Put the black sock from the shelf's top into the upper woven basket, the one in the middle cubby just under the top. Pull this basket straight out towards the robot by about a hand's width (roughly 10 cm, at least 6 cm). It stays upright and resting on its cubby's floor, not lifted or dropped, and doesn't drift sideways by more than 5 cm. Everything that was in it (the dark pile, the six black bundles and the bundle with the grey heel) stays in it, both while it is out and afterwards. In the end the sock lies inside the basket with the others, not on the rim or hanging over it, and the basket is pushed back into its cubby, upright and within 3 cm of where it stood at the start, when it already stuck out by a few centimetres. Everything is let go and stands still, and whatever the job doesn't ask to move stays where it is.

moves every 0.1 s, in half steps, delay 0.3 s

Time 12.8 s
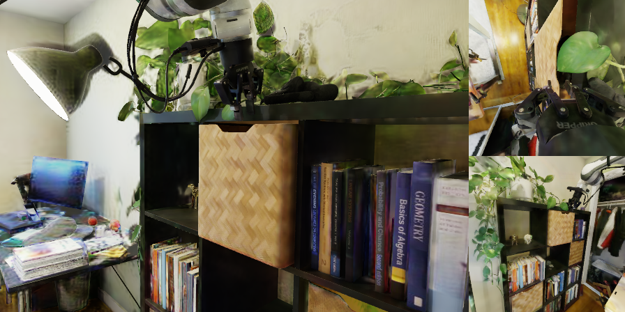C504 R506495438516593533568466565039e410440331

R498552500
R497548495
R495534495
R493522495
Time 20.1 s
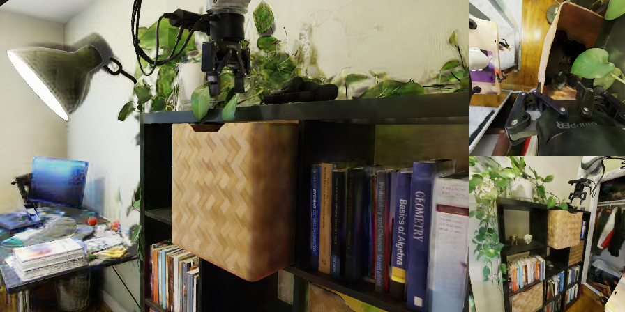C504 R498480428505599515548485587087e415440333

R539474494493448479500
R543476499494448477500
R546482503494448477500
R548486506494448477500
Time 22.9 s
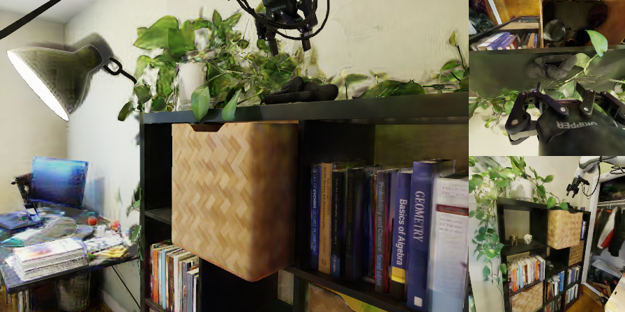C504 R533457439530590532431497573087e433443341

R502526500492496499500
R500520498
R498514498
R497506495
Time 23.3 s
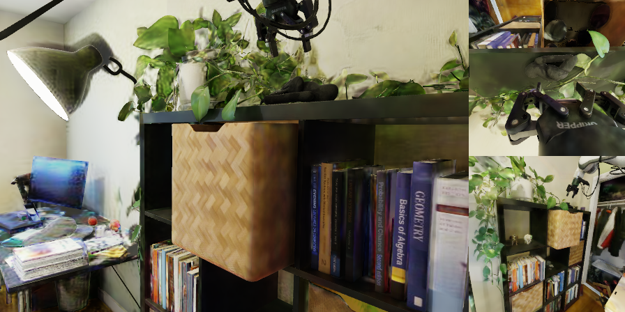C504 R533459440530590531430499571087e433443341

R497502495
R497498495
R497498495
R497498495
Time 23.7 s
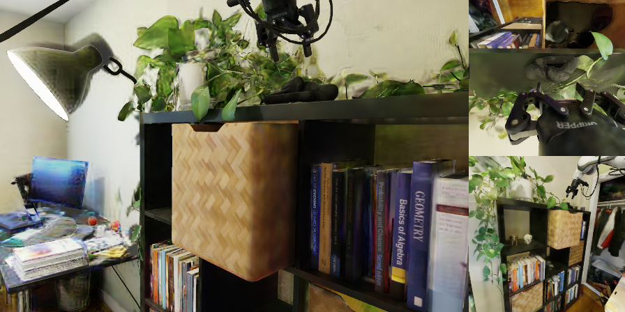C504 R534461440530591529430500571087e434444342

R497498495
R497498495
R496500497
hold
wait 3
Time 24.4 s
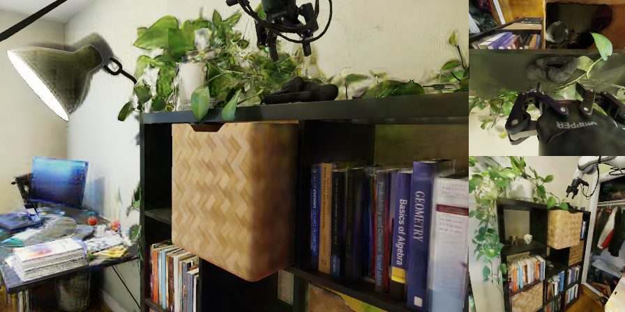C504 R533460439530591529430500571087e433443341

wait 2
R510512512500498502500
R518528525497498504500
R527544537495496505500
R535556546495496507500
R532558543495496505500
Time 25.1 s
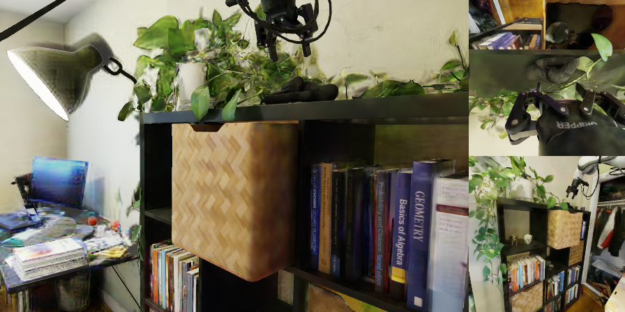C504 R533462440529591529429500571087e434444342

R527552537
R520546527
R513544518
R506544513
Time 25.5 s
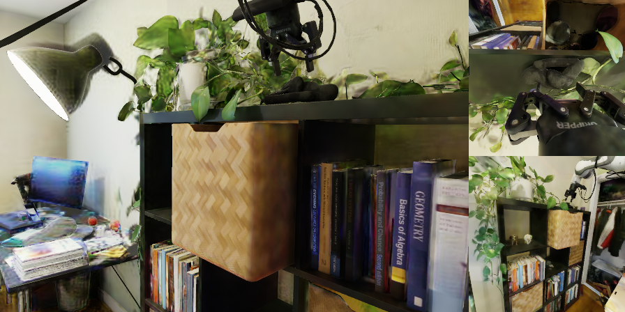C504 R537472444526593527429500570087e437445344

R505546509
R501532506
R498522502
R496520499498500502460
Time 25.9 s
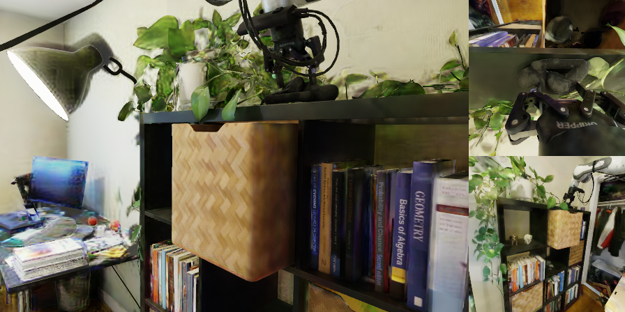C504 R538477446527593527428500570087e438445345

R496520499497500504460
R494522499497500504460
R493530503497498506460
R493536505497498508460
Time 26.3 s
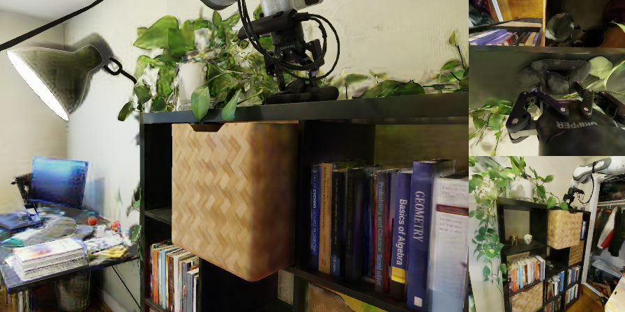C504 R539476445529592528429501570074e438445344

R491540505497498508460
R493546503494498509460
R496546501494500509460
R496546501494500509460
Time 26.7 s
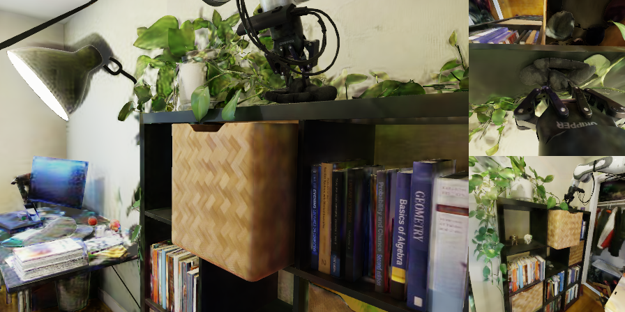C504 R539474446530591529428501570041e437445344

R496546501494500509460
R496546501494500509490
R496546501494500509490
R496546501494500509490
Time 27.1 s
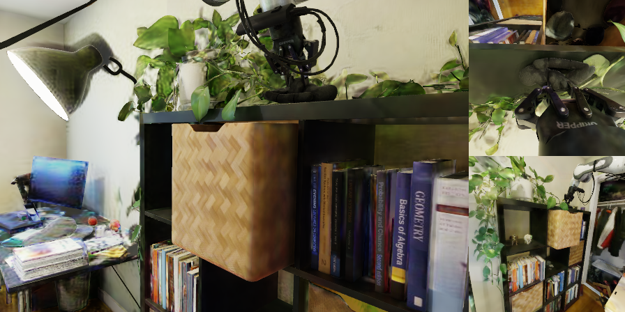C504 R538474446530591529428501570041e437445344

R496546501494500509490
R496530499494500509490
R494514499494500509490
R492496497494500509490
R491480494494500509490
R485454490494500509490
R484432487497500508490
R483428489
R485436492
R490460498
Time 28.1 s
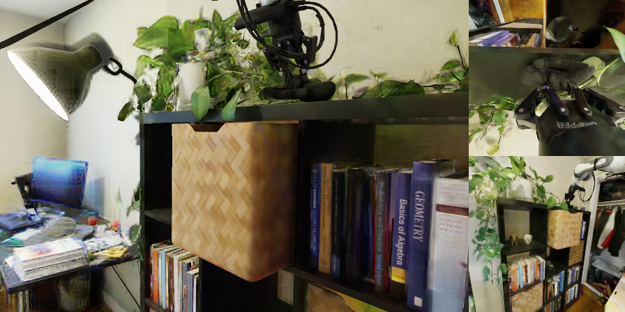C504 R536469443528592527429501570040e437445344

R495478503
R499492508
R500498510
R500500510
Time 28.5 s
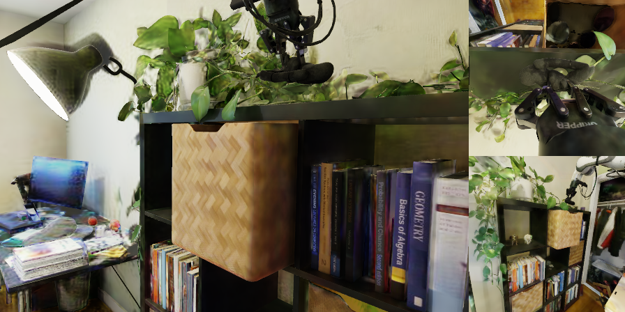C504 R535461441528592527429501570040e437445344

R500498510
R502494511
R503490509
R501486504
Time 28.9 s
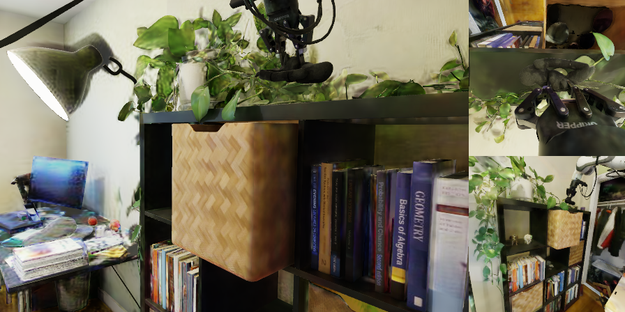C504 R534463441527593526429501570040e438445345

R500488502
R498492500
R498496500
hold
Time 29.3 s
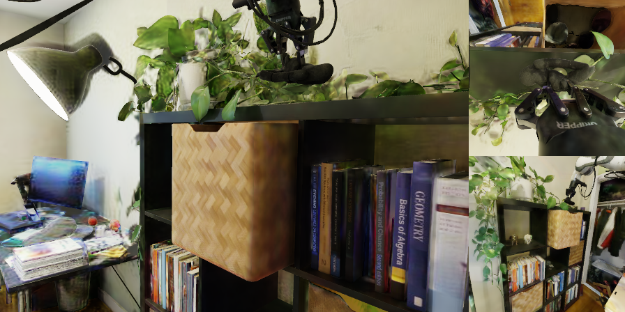C504 R535461442526593527428500570040e440446346

hold
R498504498
R500504498
R500504498
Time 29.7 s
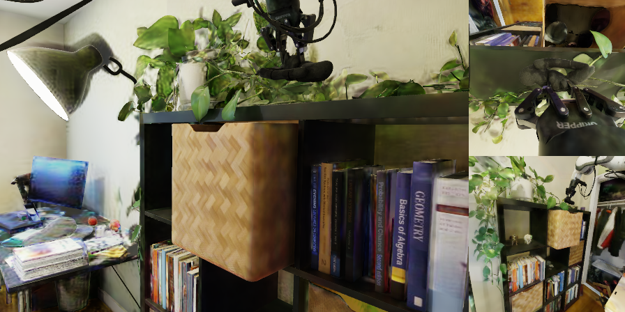C504 R535461443526593527428500570040e440446346

R500504498
hold
hold
hold
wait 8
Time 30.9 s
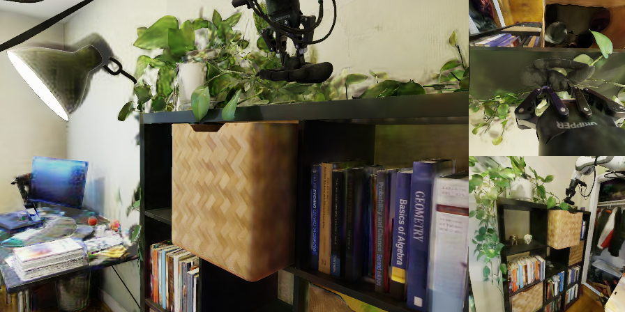C504 R535462442525593526428500570040e440446346

hold
hold
hold
hold
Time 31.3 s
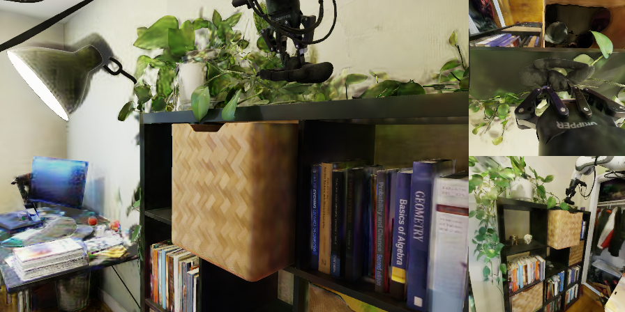C504 R535462442526593526429500570040e440446346

hold
hold
hold
hold
R479502495500498500490
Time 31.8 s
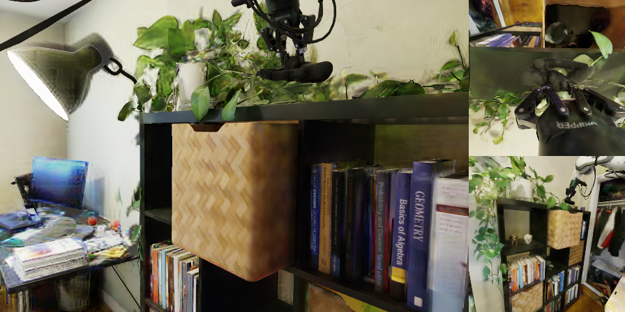C504 R535461442526593527429500570040e440446346

R457504491498496502490
R430506485497496504490
R408506479497494504490
R397508476497494506490
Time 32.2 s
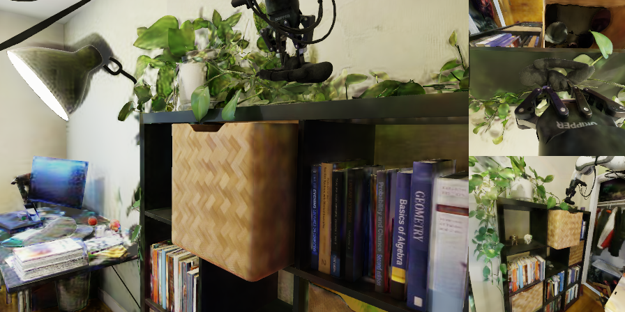C504 R532462442526593526428501570040e437445344

R391514475497494506490
R390520477497496508490
R390526479497496508490
R419522485499496506490
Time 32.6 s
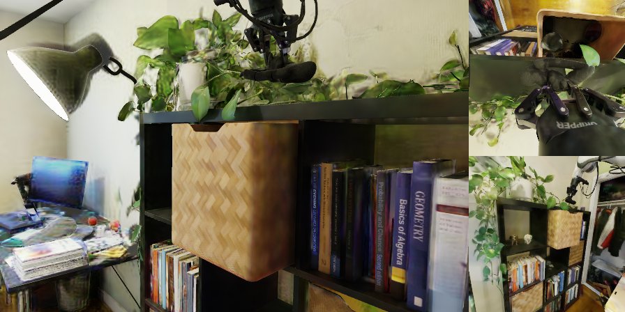C504 R519463439524594524426502567040e428442340

R434540494499498506490
R445558503501498508490
R454566511501498508490
R461578516501498508490
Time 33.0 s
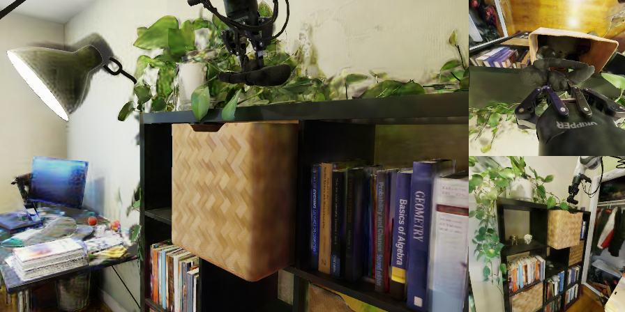C504 R508467437522595521425503566040e420441335

R469582519501500506490
R473574518501500506490
R477576515501502506490
R482578509501504506490
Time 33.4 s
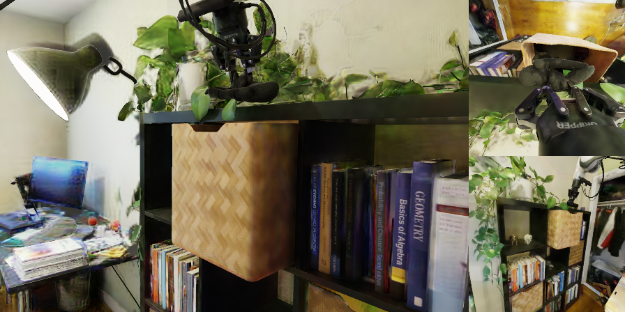C504 R504477438520596520425503566040e417440333

R487564508503504507490
R489570508503504507490
R486572510503504505490
R486562512503504505490
